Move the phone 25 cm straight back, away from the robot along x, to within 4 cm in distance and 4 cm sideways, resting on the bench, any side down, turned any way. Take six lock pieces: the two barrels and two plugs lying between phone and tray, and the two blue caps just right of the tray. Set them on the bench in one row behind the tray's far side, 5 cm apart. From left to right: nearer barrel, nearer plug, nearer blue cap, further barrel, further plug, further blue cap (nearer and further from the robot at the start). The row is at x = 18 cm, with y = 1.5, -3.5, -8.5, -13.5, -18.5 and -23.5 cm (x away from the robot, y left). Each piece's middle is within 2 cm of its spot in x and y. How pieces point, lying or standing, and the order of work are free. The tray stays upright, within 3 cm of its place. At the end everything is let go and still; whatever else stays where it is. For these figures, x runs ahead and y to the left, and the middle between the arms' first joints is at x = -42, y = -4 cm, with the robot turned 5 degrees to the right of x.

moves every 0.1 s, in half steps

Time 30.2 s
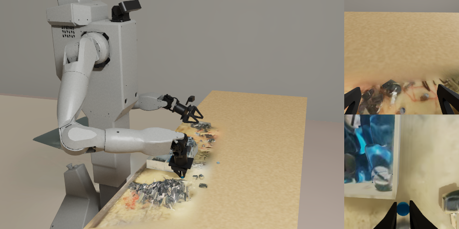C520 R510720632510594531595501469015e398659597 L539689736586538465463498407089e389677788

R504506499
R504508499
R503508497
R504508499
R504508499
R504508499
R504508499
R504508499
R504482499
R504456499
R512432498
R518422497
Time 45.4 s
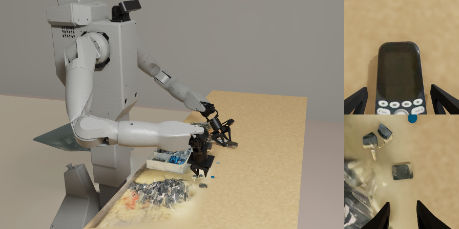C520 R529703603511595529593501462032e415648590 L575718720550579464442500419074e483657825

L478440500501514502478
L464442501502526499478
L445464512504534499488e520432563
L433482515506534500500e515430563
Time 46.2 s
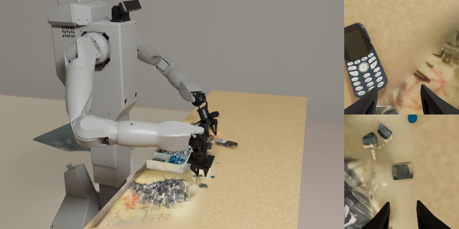C520 R529703603511595529593501462032e415648590 L552707721531581450414502449051e486639842

L429494510503534501500
L431494509503534501500
L434490508504532499500
L433492508504532499500
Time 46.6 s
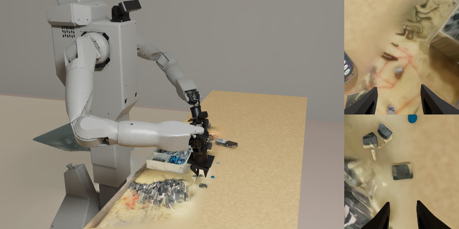C520 R529703603511595529593501462032e415648590 L538707723518582446405502470051e486632848

L427492506502534499500
L428494508503534501500
L430492507503532501500
L432490506502532499500
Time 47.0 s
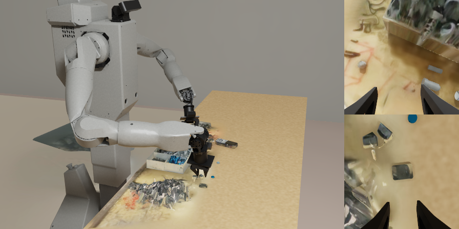C520 R529703603511595529593501462032e415648590 L523707724505584445400502494051e485627851

L429492505502534499500
L428494508503534501500
L432494506503532501500
L438496504502528499500
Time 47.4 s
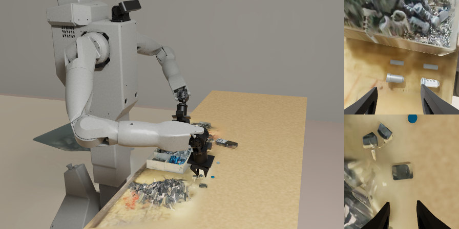C520 R529703603511595529593501462032e415648590 L509706726492585448401501517051e485624853

L458496501500518500500
L466506500498508501500
L473514502
L471518502
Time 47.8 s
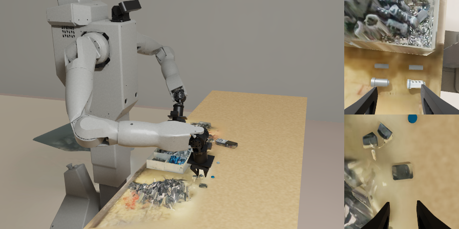C520 R529703603511595529593501462032e415648590 L503707726489585448403501522051e484624854

L467520504
L479512501
L490510497
L495512498
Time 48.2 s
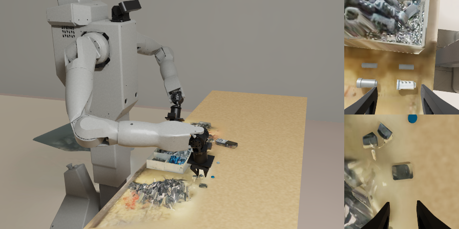C520 R529703603511595529593501462032e415648590 L499710727489585448403501523051e483624854

L495516498
L495516498
L497518497
L497512497
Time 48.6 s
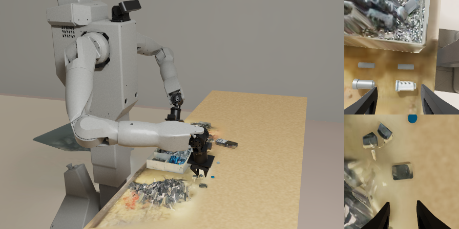C520 R529703603511595529593501462032e415648590 L499712727489585448403501523051e483625854

L495508498
L494502496
L497502497
hold
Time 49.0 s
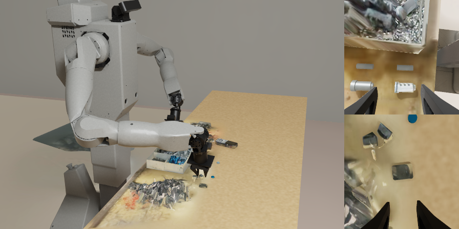C520 R529703603511595529593501462032e415648590 L499713727488585448403501523051e483626853

hold
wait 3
L493510498
L486520497
L484520497
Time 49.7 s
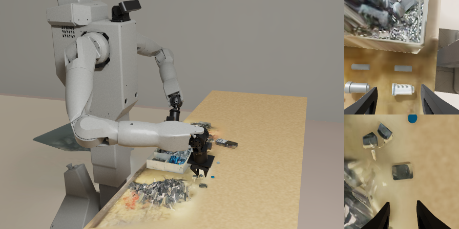C520 R529703603511595529593501462032e415648590 L497715727488585448403501523051e483627853

L489518498
L499514498
L504516500
L500514500
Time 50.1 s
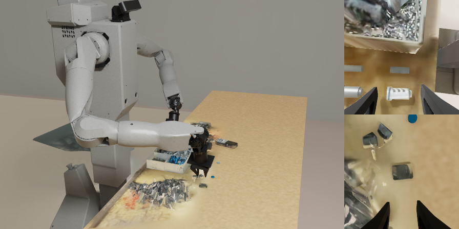C520 R529703603511595529593501462032e415648590 L497718726488585448403501523051e482629852

L498516501
L499516498
L502510499
L500506500
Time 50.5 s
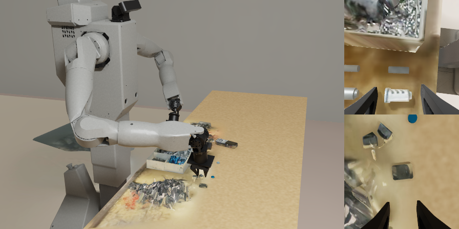C520 R529703603511595529593501462032e415648590 L497720726488584448403501523051e482629852

L502504499
L502504499
L500504500
L500504500
L500506500
L500504500
L500504500
L500506500502498499470
L502504499502498499470
L496504500501500502482
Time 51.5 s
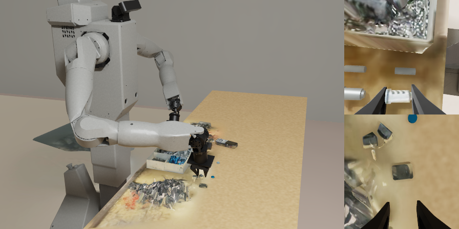C520 R529703603511595529593501462032e415648590 L498720726491584447403503522029e482630851

L492504501501500504493
L494504502501500502493
L495504504501500502493
L497504503
L497502503
L497502503
L497502503
L497502503
L497502503
L497502503
L496502501
L496476501
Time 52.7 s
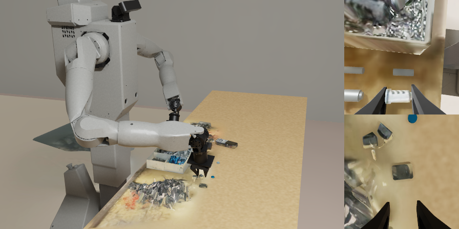C520 R529703603511595529593501462032e415648590 L497720726490584447402502522029e482629852

L496450501
L511432496
L531422486
L560430473495500493490
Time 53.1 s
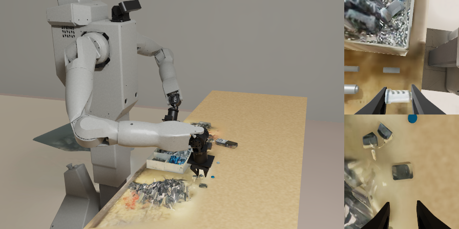C520 R529703603511595529593501462032e415648590 L496711726485585449403497523029e483626853

L575444465495500493490
L577464460495500493490
L582476456497500493490
L579480453496502495490
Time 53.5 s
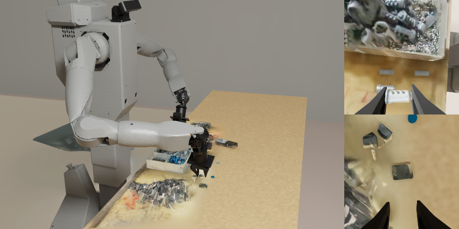C520 R529703603511595529593501462032e415648590 L507707722486585450403497523028e488628849

L582480452495502493490
L585480453495502493490e528530460
L583480454495502493490e527530458
L580480453495500493490
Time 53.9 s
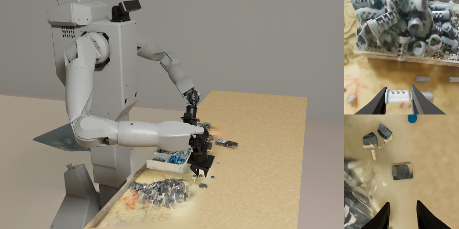C520 R529703603511595529593501462032e415648590 L522706715487585449403499524028e493633841

L575484455
L577482454496502495490
L581480454496502495490
L580482453495502493490
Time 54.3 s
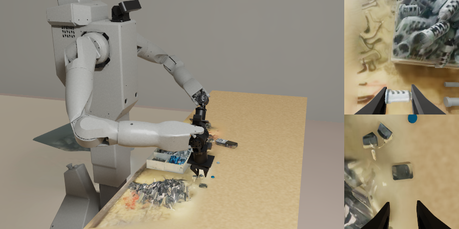C520 R529703603511595529593501462032e415648590 L534706709486585450403498525028e499636833

L580484451495502493490
L575488448496502495490
L575488448496502495490
L576488446495502493490
